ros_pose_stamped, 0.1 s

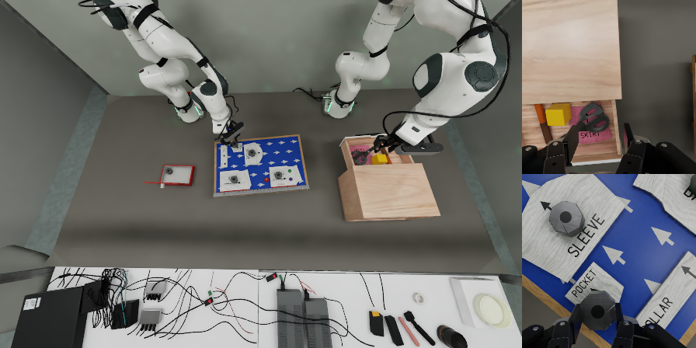R 330 -160 171, 15 11 -98, 69 -72 2, 39. L 502 504 396, 0 0 -100, 0 -100 0, 53. Camera 833 38 1054, -33 -4 -94, 0 100 -4
right_pose: {position: {x: 0.3300, y: -0.1595, z: 0.1710}, orientation: {x: -0.924, y: -0.371, z: -0.089, w: 0.025}}
right_gripper: {position: 0.0387}
left_pose: {position: {x: 0.5016, y: 0.5042, z: 0.3963}, orientation: {x: -1.000, y: 0.002, z: 0.000, w: 0.000}}
left_gripper: {position: 0.0527}

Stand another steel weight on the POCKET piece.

right_pose: {position: {x: 0.3388, y: -0.1470, z: 0.1701}, orientation: {x: -0.926, y: -0.362, z: -0.099, w: 0.038}}
right_gripper: {position: 0.0000}
left_gripper: {position: 0.0521}
